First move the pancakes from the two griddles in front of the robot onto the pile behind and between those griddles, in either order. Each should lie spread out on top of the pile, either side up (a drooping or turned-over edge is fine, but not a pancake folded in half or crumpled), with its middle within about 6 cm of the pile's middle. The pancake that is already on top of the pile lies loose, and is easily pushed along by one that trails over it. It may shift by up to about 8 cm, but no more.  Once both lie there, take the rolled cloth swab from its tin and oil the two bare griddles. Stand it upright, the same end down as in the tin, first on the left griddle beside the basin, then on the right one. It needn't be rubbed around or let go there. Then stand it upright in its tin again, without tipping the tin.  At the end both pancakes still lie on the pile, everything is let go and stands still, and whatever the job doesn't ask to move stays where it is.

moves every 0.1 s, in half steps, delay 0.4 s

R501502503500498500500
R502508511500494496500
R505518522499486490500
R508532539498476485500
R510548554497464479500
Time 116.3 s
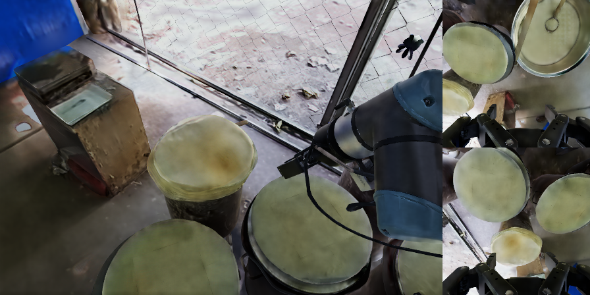C549 R541620346472587540418500442088 L419619264471587540418499443087

R513562568497454475500
R514578582496444469500
R514594592496434466500
R512610600493424462500
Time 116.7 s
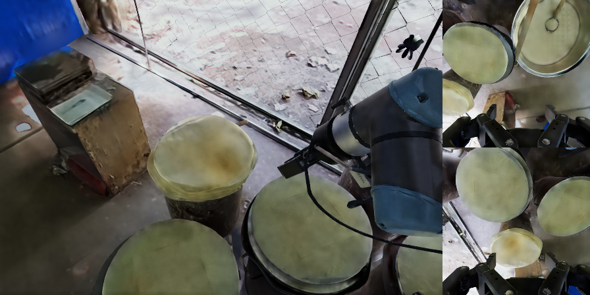C549 R541622348473588538421503438088 L419619264471587540418499443087

R510626604493416460500
R506642606491410459500
R502658604491404459500
R497670600488400459500
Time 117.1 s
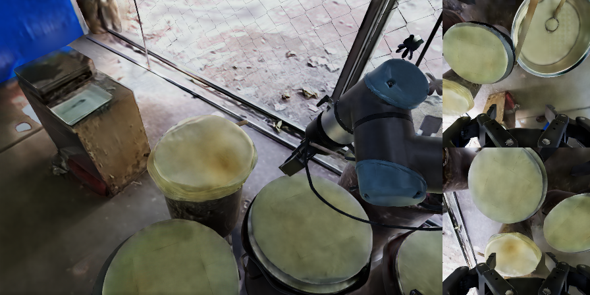C549 R543631357476592531438510422088 L419619264471587540418499443087

R493680596486396463500
R490688586485396464500
R488694578483394468500
R486696567482396469500
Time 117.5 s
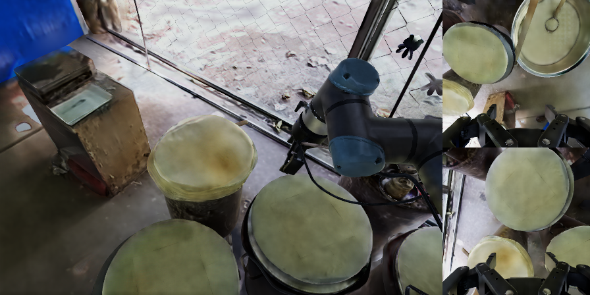C549 R544647370483596520472515405088 L419619264471587540418499443087

R483694556481398471500
R484688544480404475500
R483678534479410477500
R484664525480418480500
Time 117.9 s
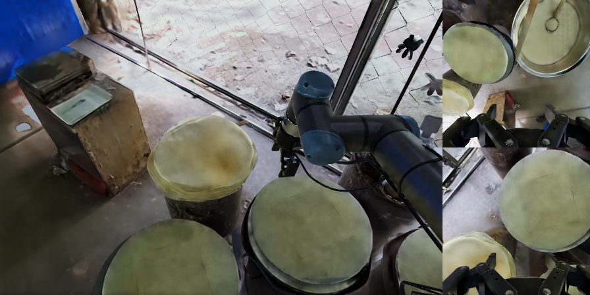C549 R543669381492599508517510402088 L419619264471587540418499443087

R486646517482426484500
R488626511483436486500
R490602508488450490500
R492574505490464494500
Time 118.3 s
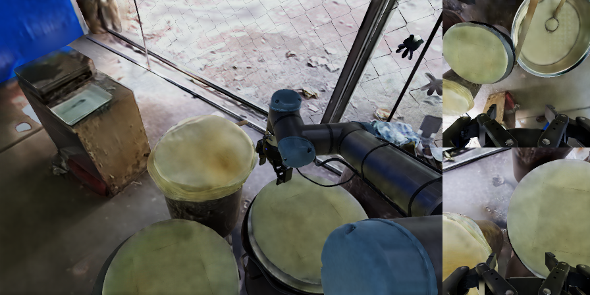C549 R541692387502600499555498416088 L419619264471587540418499443087

R495548504493476496500
R496528502497486498500
R499514502498492499500
R499508502
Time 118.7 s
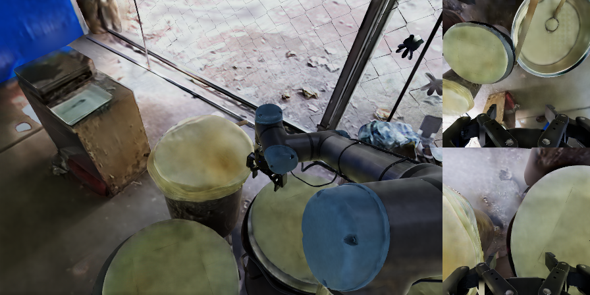C549 R540708388509599493575489435088 L419619264471587540418499443087

hold
hold
hold
hold
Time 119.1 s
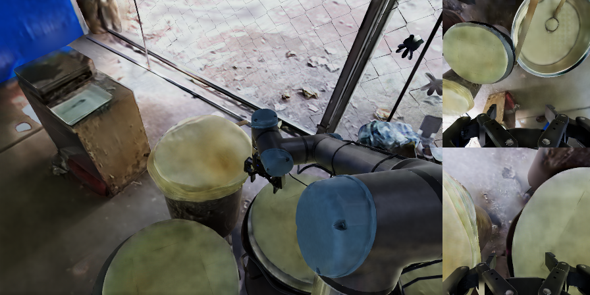C549 R539712389511599492580487441088 L419619264471587540418499443087

hold
hold
hold
R498500499500500500465
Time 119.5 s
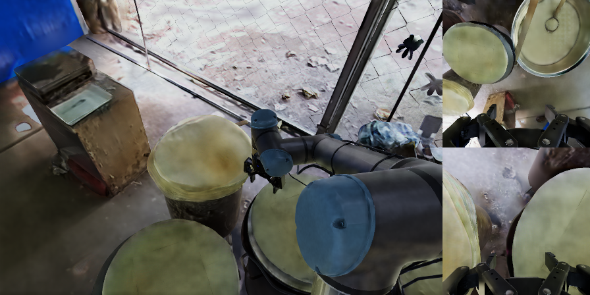C549 R539713389511599492580486442088 L419619264471587540418499443087

R498502499500500500465
R496504500500500500465
R496504500
R496506500500502500477
R496506500500502500493
R496506500
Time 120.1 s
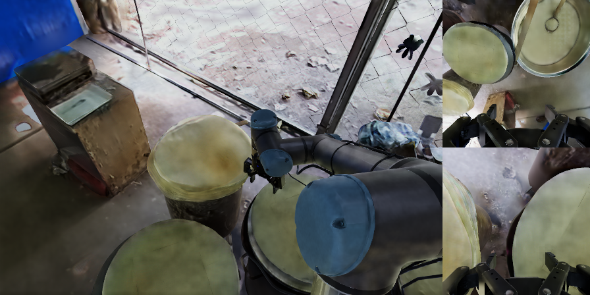C549 R539713389511599492580486442082 L419619264471587540418499443087

R496506500
R496506500
R496506500
R496506500
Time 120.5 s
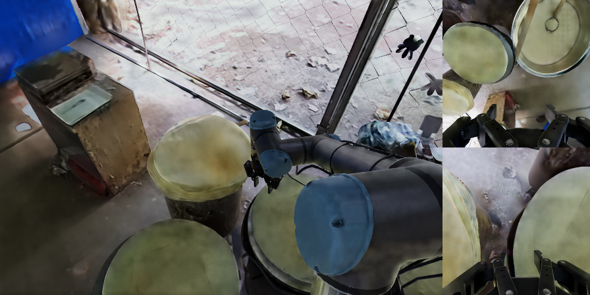C549 R539713389511599492580486441053 L419619264471587540418499443087

R496506500
R496508500
R496508500
R496508500
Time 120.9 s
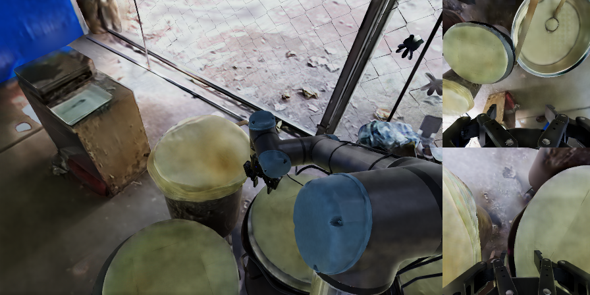C549 R538714389511599492580486441053 L419619264471587540418499443087

R497506498
R497506498
R498508499
R498508499
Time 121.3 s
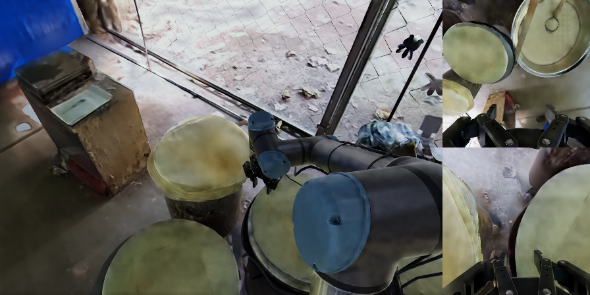C549 R538715389511599492580486441053 L419619264471587540418499443087

R498508499
R499508497
R499508497
R499508497
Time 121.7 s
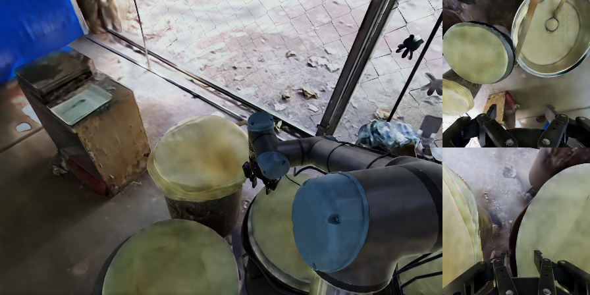C549 R537715389511599492580486441053 L419619264471587540418499443087

R499508497
R498510499
R500508500
R500508500
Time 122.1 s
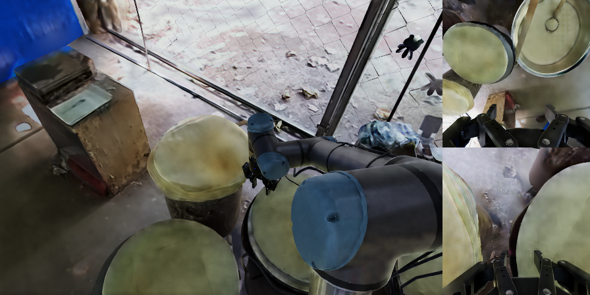C549 R537716389511599492580486441053 L419619264471587540418499443087

R501508498
R499508497
R499510497
R501508498
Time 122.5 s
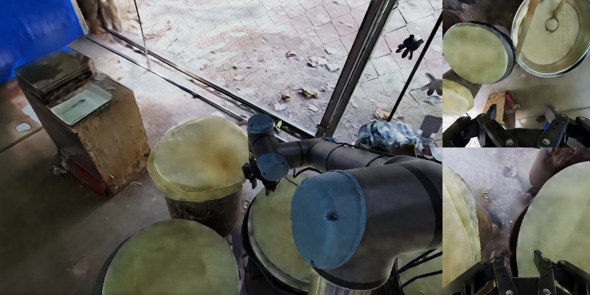C549 R537717389511599492580486441053 L419619264471587540418499443087

R500508500
R500508500
R500508500
R501510498
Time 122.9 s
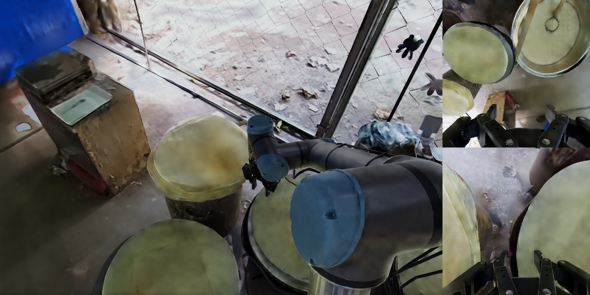C549 R537718389511599492580486441053 L419619264471587540418499443087

R499508497
R499508497
R501508498
R501508498
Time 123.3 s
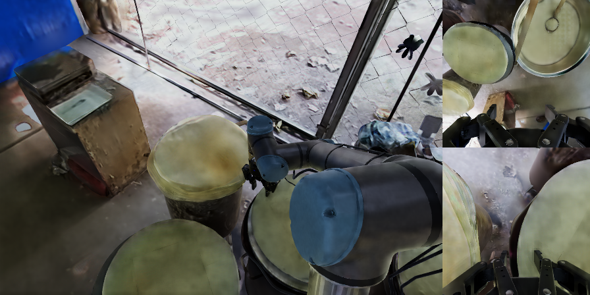C549 R537719389511599492580486441053 L419619264471587540418499443087

R500510500
R500508500
R500500500
R500500500
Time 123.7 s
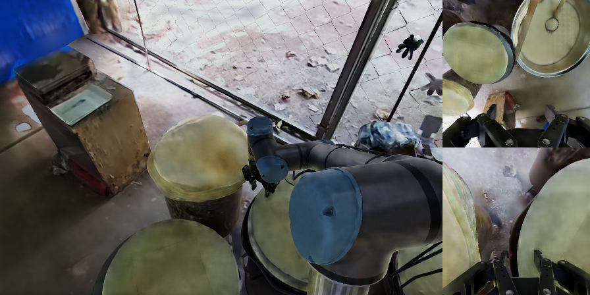C549 R537720389511599492580486441053 L419619264471587540418499443087

R500498500
R501496498
R499494497
R499492497
R499490497
R500490500
R499492502
R499492502
R499494502
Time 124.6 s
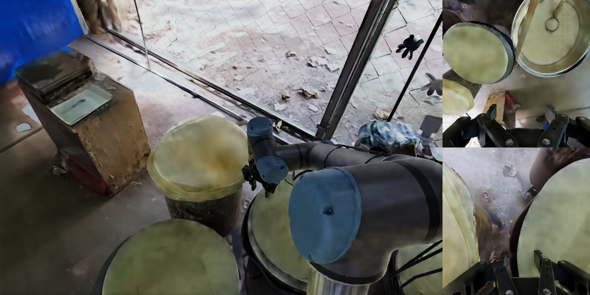C549 R537720389511599492580486441053 L419619264471587540418499443087

R500494500
R500496500
hold
hold
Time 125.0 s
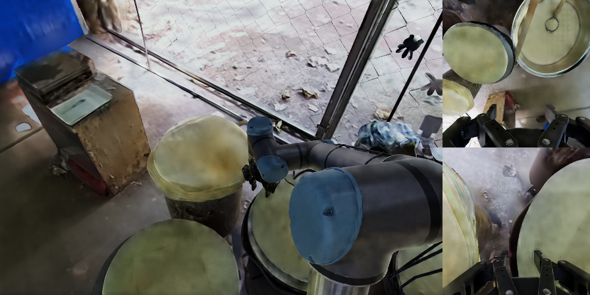C549 R537719389511599492580486441053 L419619264471587540418499443087

hold
hold
R500502500500500500460
R500502500500500500460
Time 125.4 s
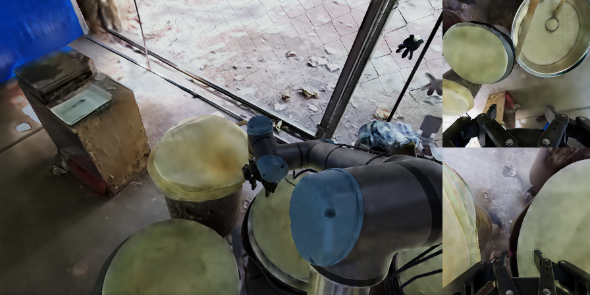C549 R537719389511599492580486441053 L419619264471587540418499443087

R500502500500500500460
hold
R500502500500500500460
R500502500500500500476
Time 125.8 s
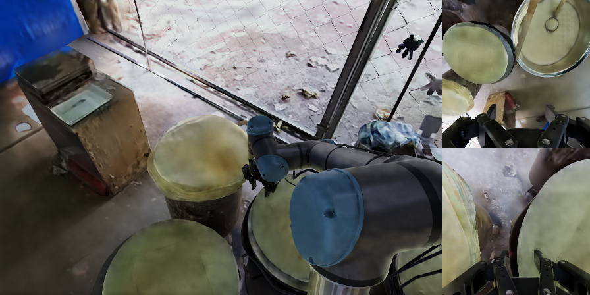C549 R537718389511599492580486441053 L419619264471587540418499443087

R500500500500500500488
R500500500500500500488
R500500500500500500491
R500500500500500500491
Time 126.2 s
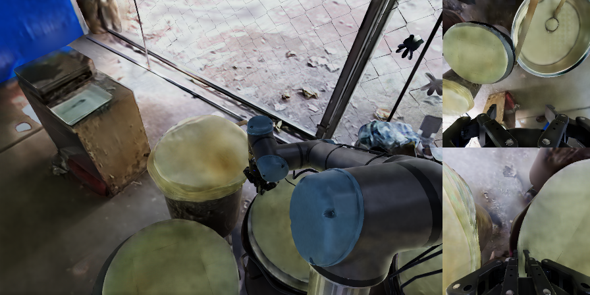C549 R537719389511599492580487441013 L419619264471587540418499443087

R500500500500500500491
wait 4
R496472502
R492442505502500501491
R486402510504500505491
R480368516506500506491
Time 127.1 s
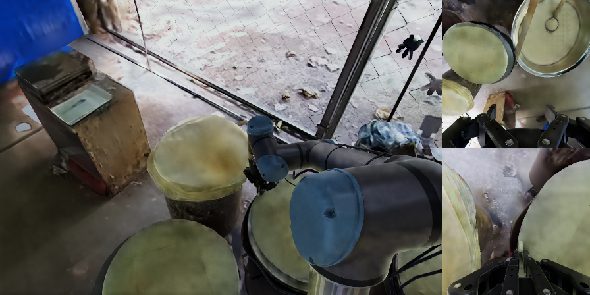C549 R537719389511599492580487441010 L419619264471587540418499443087

R474344519508500510491
R472328522508500510491
R476362518506500509491
R474358519508500510492
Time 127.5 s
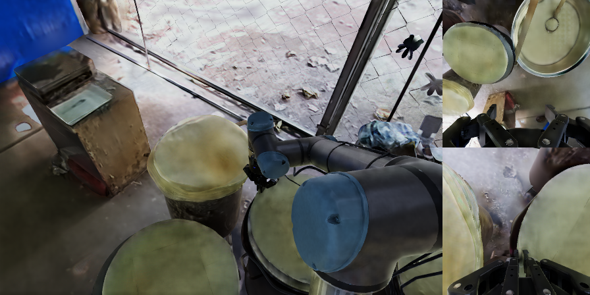C549 R537713389510599492580487441010 L419619264471587540418499443087

R471352519508500510492
R466336523510500511492
R462322526511500512492
R470360521510500511492
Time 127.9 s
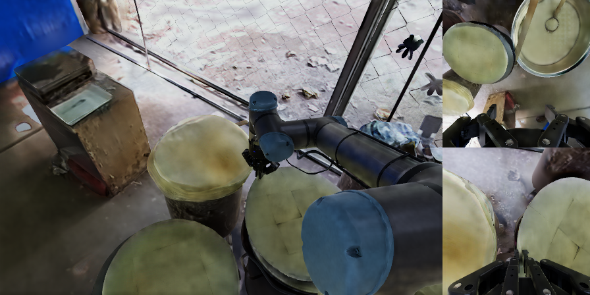C549 R534695392506600495580492441009 L419619264471587540418499443087

R469356523510500511492
R466352523509500513492
R460336529510498514492
R453324532512498515492
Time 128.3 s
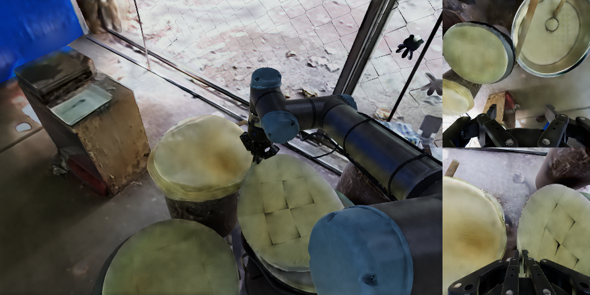C549 R530677394502600498580497440009 L419619264471587540418499443087

R462360526510500511492
R458360528510500511492
R455356530510500511492
R447346538510500514492
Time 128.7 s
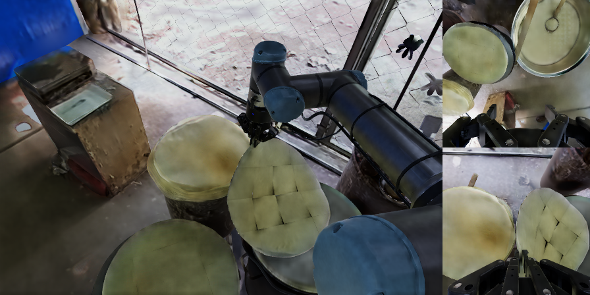C549 R526660398497600502580504440009 L419619264471587540418499443087

R441340543510500514492
R434342548509500513492
R430348550509500513492
R430362550508500510492
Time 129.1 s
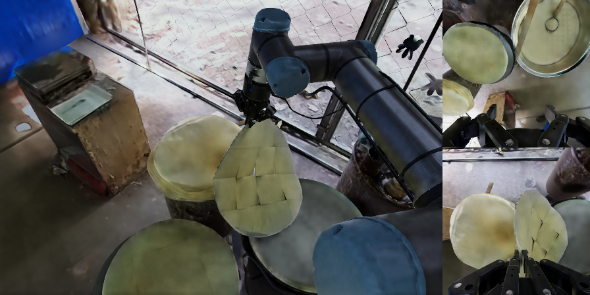C549 R521642401492599506580510441009 L419619264471587540418499443087

R430376550506500509492
R447410538505500508492
R463440524
R478468512
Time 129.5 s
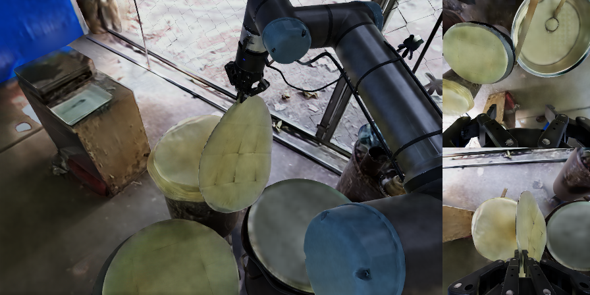C549 R514623407487599510579517441009 L419619264471587540418499443087

R490484505
R493492503
R497496501
hold
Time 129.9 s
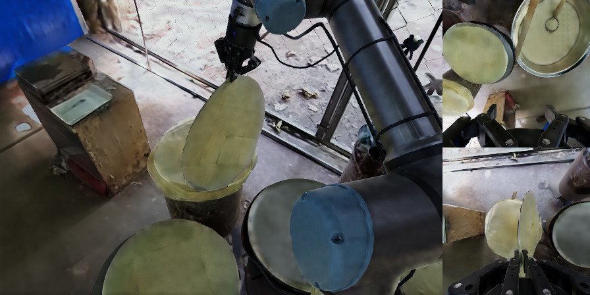C549 R507611412484598512578521441009 L419619264471587540418499443087

hold
hold
hold
hold
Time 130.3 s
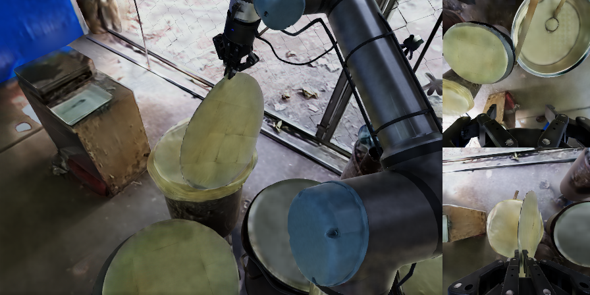C549 R506610413483598513578521441009 L419619264471587540418499443087

R491512513
R465542554503500502492
R425590609507500504492
R378648669511500509492
R392632647511500509492
R359682676513500513492
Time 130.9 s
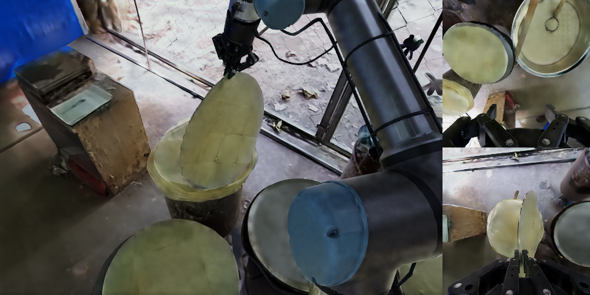C549 R506610413483598513578521442009 L419619264471587540418499443087

R391642630510500511492
R356698655510500514492
R388656616508500510492
R351714633510500514492
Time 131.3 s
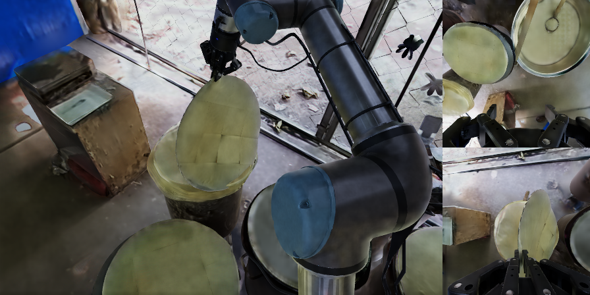C549 R495624429480597516578525442009 L419619264471587540418499443087

R385668598508500510492
R357722605510500514492
R389674576507500512492
R368716577507500514492
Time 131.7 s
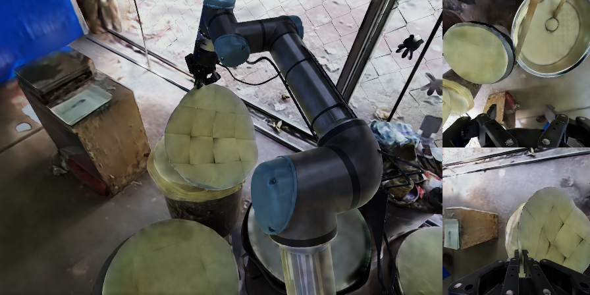C549 R479644446475595520576532444009 L419619264471587540418499443087

R401666555507500512492
R388692549507500512492
R391692540507500512492
R407670531505500510492
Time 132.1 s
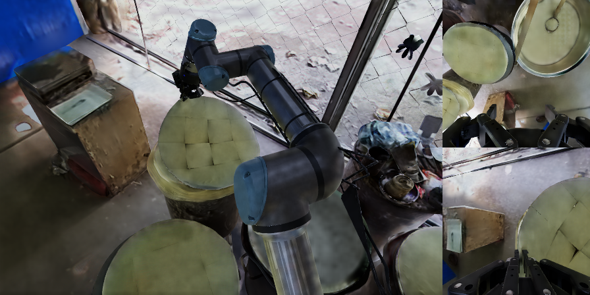C549 R464668458471593523575537445009 L419619264471587540418499443087

R433624519505500508492
R460578510504500505492
R478542505
R489520502
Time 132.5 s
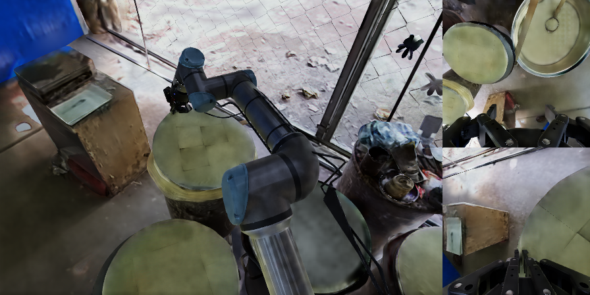C549 R451690465466591526573542446009 L419619264471587540418499443087

R494510501
R497506501
R500504500
hold
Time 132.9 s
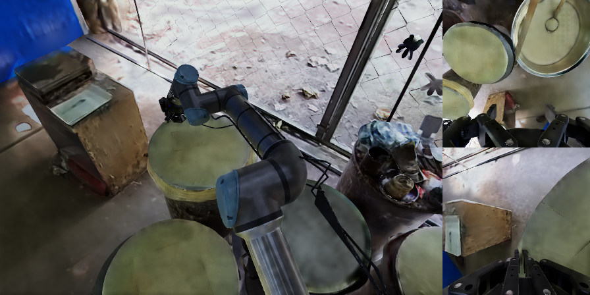C549 R444702467464589527572545447009 L419619264471587540418499443087

hold
hold
hold
hold
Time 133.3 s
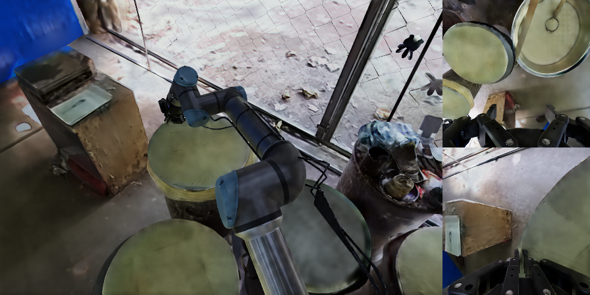C549 R444703467464589527571546447009 L419619264471587540418499443087

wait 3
R500498500500500500523
R500498500500500500523
R500496500500500500523
R499496502500500500523
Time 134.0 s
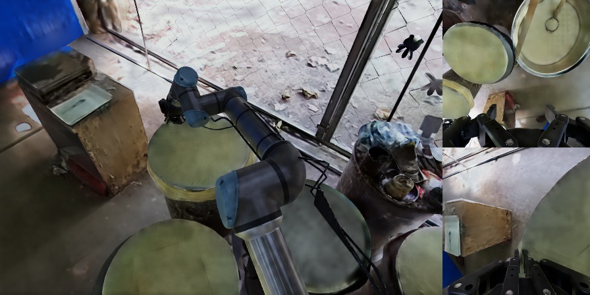C549 R444703467464589527571545447009 L419619264471587540418499443087

R499496502500500500515
R499496502
hold
hold
